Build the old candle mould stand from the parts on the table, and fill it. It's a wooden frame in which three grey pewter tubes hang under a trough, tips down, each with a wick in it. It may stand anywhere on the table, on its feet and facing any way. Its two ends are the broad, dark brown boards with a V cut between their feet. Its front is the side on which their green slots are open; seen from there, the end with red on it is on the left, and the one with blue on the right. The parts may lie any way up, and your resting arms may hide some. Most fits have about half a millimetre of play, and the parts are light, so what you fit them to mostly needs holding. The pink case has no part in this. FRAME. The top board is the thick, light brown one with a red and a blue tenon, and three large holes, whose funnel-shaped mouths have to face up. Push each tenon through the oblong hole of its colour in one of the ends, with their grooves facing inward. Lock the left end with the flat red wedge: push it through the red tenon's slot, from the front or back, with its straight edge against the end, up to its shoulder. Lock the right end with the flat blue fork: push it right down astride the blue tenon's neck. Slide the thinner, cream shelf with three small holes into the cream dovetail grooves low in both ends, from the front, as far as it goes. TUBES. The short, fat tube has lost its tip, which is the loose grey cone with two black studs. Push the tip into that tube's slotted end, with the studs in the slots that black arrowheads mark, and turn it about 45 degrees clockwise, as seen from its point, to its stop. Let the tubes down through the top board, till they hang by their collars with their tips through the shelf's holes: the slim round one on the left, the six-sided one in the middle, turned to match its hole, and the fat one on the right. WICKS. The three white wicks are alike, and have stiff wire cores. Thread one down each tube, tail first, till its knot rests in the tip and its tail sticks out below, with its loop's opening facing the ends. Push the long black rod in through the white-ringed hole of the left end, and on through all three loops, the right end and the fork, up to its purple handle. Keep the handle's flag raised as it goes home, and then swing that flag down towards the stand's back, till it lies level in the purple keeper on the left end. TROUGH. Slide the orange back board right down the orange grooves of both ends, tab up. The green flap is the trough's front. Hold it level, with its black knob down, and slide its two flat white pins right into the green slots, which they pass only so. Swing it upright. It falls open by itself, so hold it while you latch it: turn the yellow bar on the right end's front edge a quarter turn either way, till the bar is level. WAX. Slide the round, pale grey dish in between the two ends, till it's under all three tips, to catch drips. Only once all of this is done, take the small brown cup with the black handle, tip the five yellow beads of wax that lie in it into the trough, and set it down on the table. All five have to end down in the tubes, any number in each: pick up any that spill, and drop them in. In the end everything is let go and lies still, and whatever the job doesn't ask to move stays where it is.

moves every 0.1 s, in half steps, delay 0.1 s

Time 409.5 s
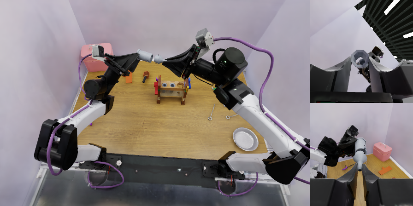C557 R506598358410483539539501592011 L481600368559436549478428434037

L499500508496506496490
L499506512494504498490
L499512516494502500490
L499512518494500500490
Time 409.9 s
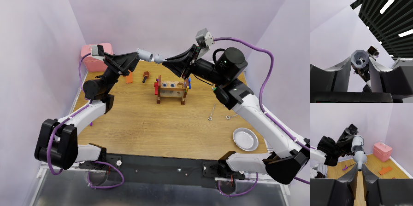C557 R506598358410483539539501592011 L481598366559434546474430434037

L499514518494500500490
L499514518492500501490
L499512518494500500490
L501508512
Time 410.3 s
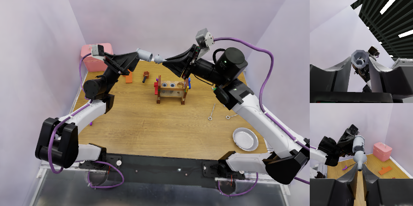C557 R506598358410483539539501592011 L481599368559434547473429434037

L500504506
hold
hold
hold
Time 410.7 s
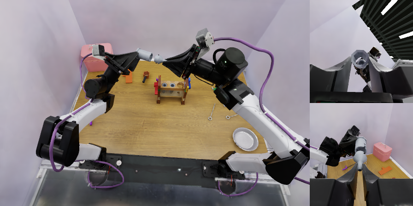C557 R506598358410483539539501592011 L481600369559435548474428436037

R494500502
R490500505502500498490
R485502509
R481502511
R475502514502500496490
R479500516
R485492513
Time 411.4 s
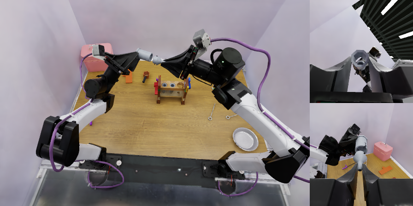C557 R504600358409485538538500592011 L481600369559435548473428436037

R493484509
R494480506
R494480506
R494480506
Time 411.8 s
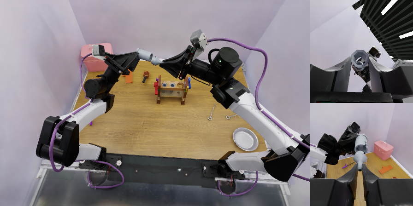C557 R503601359409486538538500592011 L481600369559435548473428436037

R496484506
R498492506
R498502506
R498504504
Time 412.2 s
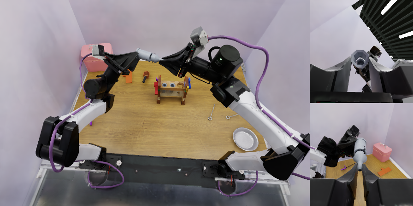C557 R503598359409484538539499592011 L481600369559435547473429435037

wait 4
R500498496
R500496494
R500496494
R500496496
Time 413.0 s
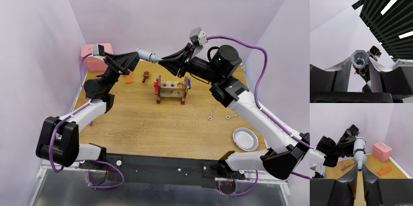C557 R502599359409485539539499592011 L481600369559435547473429435037

R502496498
R502494498
R502494500
R502494498
R502496498
hold
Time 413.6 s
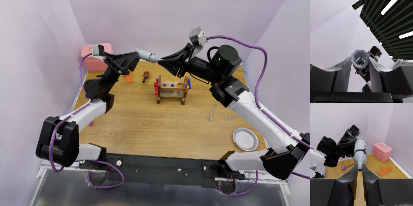C557 R502598359409485539539499592011 L481600369559435548473428435037

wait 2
R500498500
R496500502
R492500503
R490498505
R492498505
R494500506
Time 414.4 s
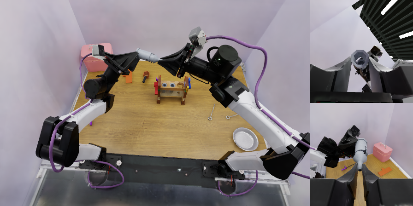C557 R501598359409484538539499592011 L481600369559435548473428435037

R495506508
R495508508
R495506508
R494506506
R496506506
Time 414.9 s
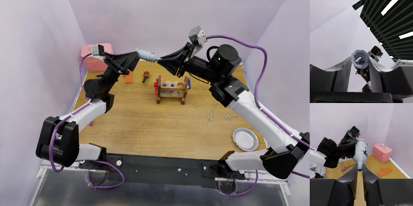C557 R501597359409484539539499592011 L481600369559435548474428436037

R498506504 L504500498
R498504502 L504500498
R498504502 L504500498
R498506502
R498504502
R498506502
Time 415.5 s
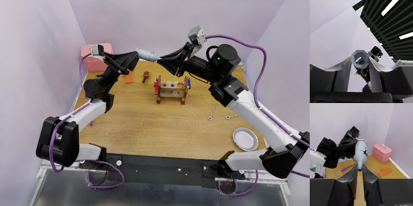C557 R501597359409484539539498592011 L481600369559435548474428436037

R498506502
R500506502
R500506502
R500506500
R500506500
R500506500
R500506500
R500506500
R500504500
R500504500
R500504500
R500504500
R502508504
R507510508
R507510508
R502510504
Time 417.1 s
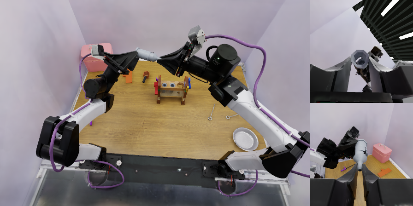C557 R501598360409484539539498592011 L480600369558435549474428435037

R502506502
hold
R504498498
R504498498
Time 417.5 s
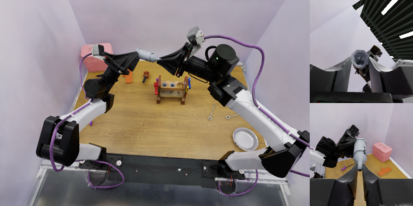C557 R501599360409485539539499592011 L481600369559435548474428435037

R504498498
R504498500
R504498500
R504498500
hold
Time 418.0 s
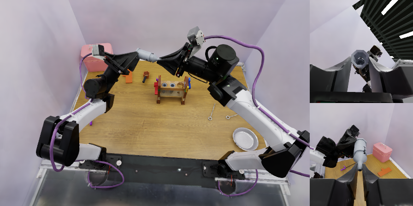C557 R501599360409484538539498592011 L481600369560435548474428435037

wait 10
R496496496
R490494495500502502490
R488494495
R486494497
R486494501
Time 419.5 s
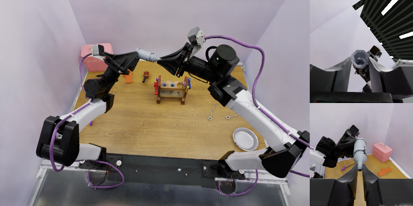C557 R501599360409484538539499592011 L481600369559435548474428435037

R484494501
R482496501
R478496504
R476494504
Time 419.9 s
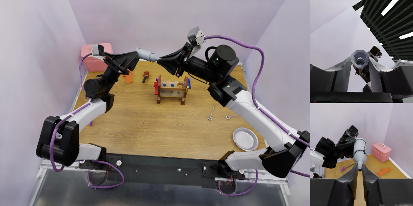C557 R501599361410484540540499591011 L481600369559435548474428435037

R478496504
R478496504
R480496503
R480496503
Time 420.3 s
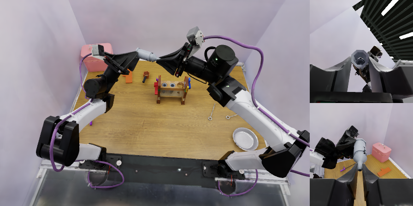C557 R500599361410484540541499591011 L481600369559435548474428435037

R480496503
R484496501
R492496499
R496496496
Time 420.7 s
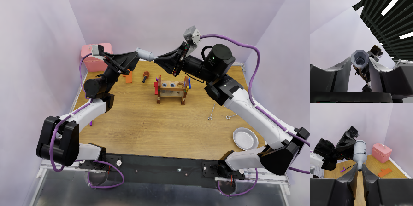C557 R498599362410484540541499591011 L481600369559435548474428435037

R498496496
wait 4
R502498500
R502500504
R502500504486498507490
R502498506475500512490
R504498506463500517490
R504498506455500521490
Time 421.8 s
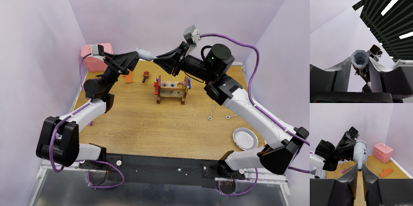C557 R498598362410484540540502591011 L481600369559435548474428435037

R504500506450500524490
R504500506448500524490
R504500506448500524490
R504500506446498524490
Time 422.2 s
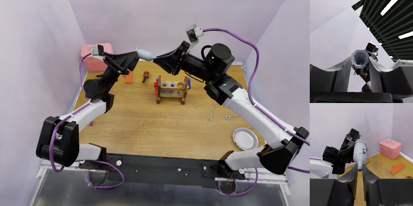C557 R498598362411484544539525589011 L481599369559435548473429435037

R505500508446500524490
R504500506446500524490
R504500506446500524490
R505500508446500524490
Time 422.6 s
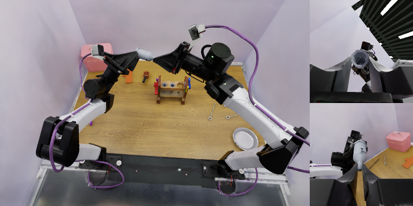C557 R498599362413485547536545582011 L481599369559435548473429435037

R505500508446500526490
R504500506446500526490
R504500506446500526490
R504500506446500524490
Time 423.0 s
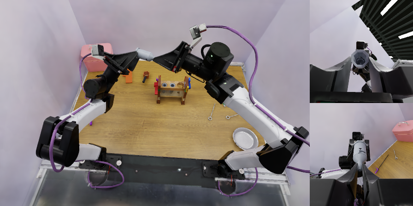C557 R498599362414488550530567567011 L481599369559435548473429435037

R504500506459500519490
R502500506471500514490
R502498504483500509490
R502498502492500505490
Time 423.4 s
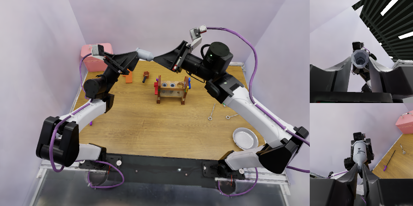C557 R498600362415490552526578557012 L481600369559435548473428436037

R502498502494500504490
R502498504494500504490
R502498504494500504490
R502498502494500504490
R502498502494500504490
R502498502494500504490
R502498502494500504490
R502498502494500504490
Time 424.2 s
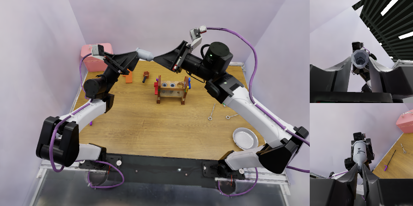C557 R498600362415490552525579556012 L481600369559435548473428436037

hold
hold
hold
hold
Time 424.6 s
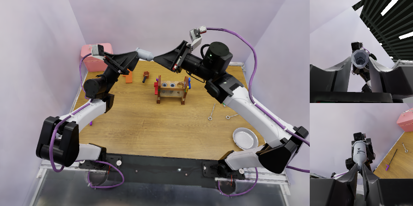C557 R498600363415490552524581554012 L481600369559435548474428435037

R500498500502500500515
R500498500502500500515
R500498500502500500514
R502500500506502498500
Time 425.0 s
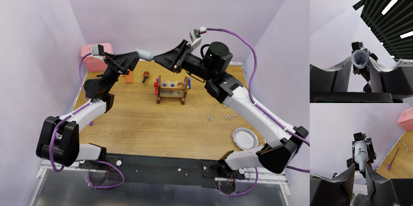C557 R498599363415490552523582552024 L481600369559435548475429434037

R502500500508502497500 L498496496
R502500500506502498500 L498496496
R502500502506502498500 L498496498
R502500502506502498500 L498496498
L498496498
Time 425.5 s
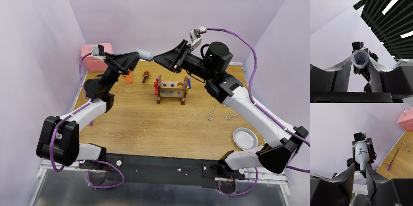C557 R498600363415490552523582553025 L481600369559435548476429434037

L498496498
L498496498
L498496498
hold
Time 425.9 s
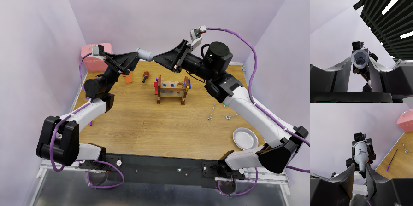C557 R498599363415490552524580554025 L481600369559435548474428435037

L498498498
hold
hold
hold
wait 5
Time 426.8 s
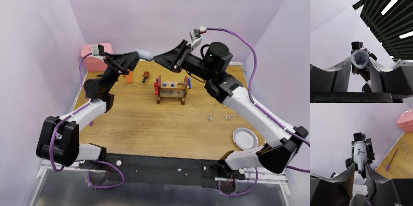C557 R498600363415490552524580554025 L481600369559435548474428435037

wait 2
R521500488
R543500479
R567514479504500494500
R579522488507500487500
R566530495507500485500
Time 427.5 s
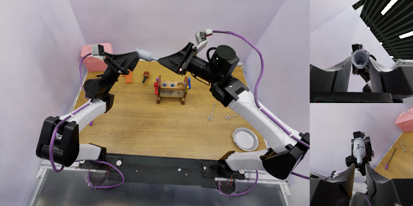C557 R505600361416489554525580555025 L481600369559435548474428435037

R553556508506498475500 L511498507500500506490
R545574519506496469500 L521496512503500512490
R550586528505496466500 L531494518505502518490
R556588528507496463500 L544494523510502527490
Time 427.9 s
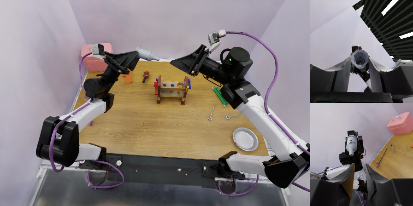C557 R515604363417492555533574559025 L481599369559435548475428435037

R556586524509496463500 L557502532513504535490
R554582520509494465500 L563512537511504539490
R556582520509494465505 L567516537513506541490
R558582520509494465505 L567520535515506543490
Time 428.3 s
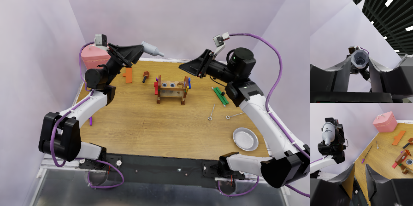C557 R525614368418502557545565562026 L486595373566439543482431430037

R558582520509494465500 L564518531517506543490
R556586522509494465500 L562520529517508543490
R556588526507494465500 L562522528519508543490
R556590528505494466500 L560524526519510543490
